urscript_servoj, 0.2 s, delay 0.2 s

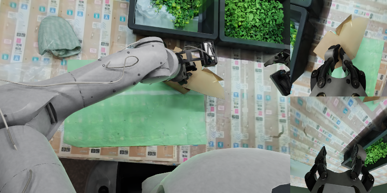R joints 38 -30 -59 -100 -82 -56 -10, 351 -331 160, -10 17 -98, 86 52 1, 84. L joints 33 -63 -9 -91 41 -17 -36, 367 -59 107, 11 -64 -76, -99 -16 -1, 0. Camera 151 203 861, 18 -15 -97, -3 -99 15
servoj([0.6690, -0.5190, -1.0330, -1.7461, -1.4226, -0.9788, -0.1805]) # right
rq_move(77) # right
servoj([0.5709, -1.0923, -0.1503, -1.5886, 0.7201, -0.2941, -0.6349]) # left
rq_move(255) # left

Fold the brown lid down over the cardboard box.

rq_move(76) # right
servoj([0.5411, -0.9306, -0.1903, -1.7457, 0.6529, -0.3269, -0.6826]) # left
rq_move(204) # left
